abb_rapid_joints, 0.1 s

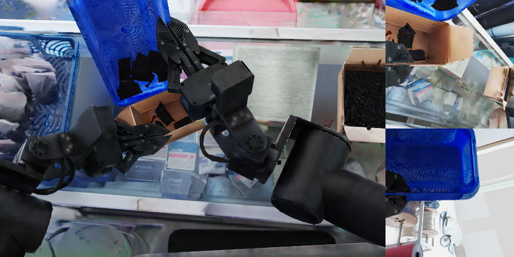R joints -21 -22 66 -102 -35 -5 -32, 456 133 216, 84 54 -8, 52 -83 -21, 2. L joints 26 35 0 -126 -6 28 -55, 305 161 64, 29 -65 -71, -92 -40 0, 2. Camera 152 -4 860, 21 13 -97, 3 -99 -13
T_ROB_R: MoveAbsJ [-20.9,-21.8,66.5,-102.4,-34.7,-5.2,-31.9], vmax, fine, tool0;
T_ROB_R: g_MoveTo 2.0;
T_ROB_L: MoveAbsJ [25.7,35.0,0.0,-125.6,-5.7,27.8,-55.1], vmax, fine, tool0;
T_ROB_L: g_MoveTo 1.9;

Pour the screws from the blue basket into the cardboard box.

T_ROB_R: MoveAbsJ [-25.4,-23.6,68.7,-106.0,-31.5,3.5,-33.2], vmax, fine, tool0;
T_ROB_R: g_MoveTo 0.0;
T_ROB_L: g_MoveTo 0.0;
